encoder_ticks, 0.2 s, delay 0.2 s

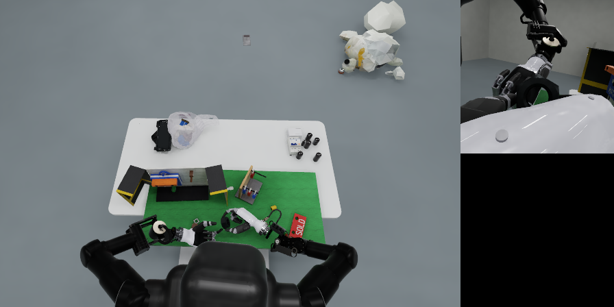R joints 43 -38 -6 97 -53 -26 28, 280 3 189, -30 95 11, 95 28 15, 45, tips -56 107 187, -62 174 204, -63 120 151, -83 124 141, -103 129 132. L joints -37 38 -7 -91 -52 -5 34, 265 35 179, 53 -81 26, -26 -45 -86, 49, tips 35 106 188, 38 189 198, 43 126 147, 64 131 139, 85 135 132. Camera 34 -18 1286, 47 1 -88, 4 -100 1
2533,1620,1978,3149,1450,1752,2362,45,-56,107,187,-62,174,204,-63,120,151,-83,124,141,-103,129,132,1624,2480,1972,1010,1451,1989,2434,49,35,106,188,38,189,198,43,126,147,64,131,139,85,135,132

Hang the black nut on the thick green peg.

2533,1620,1978,3149,1450,1752,2362,0,-56,107,187,-62,174,204,-63,120,151,-83,124,141,-103,129,132,1573,2450,2009,1022,1418,1992,2418,55,35,106,188,38,188,198,43,126,146,64,131,139,85,135,132
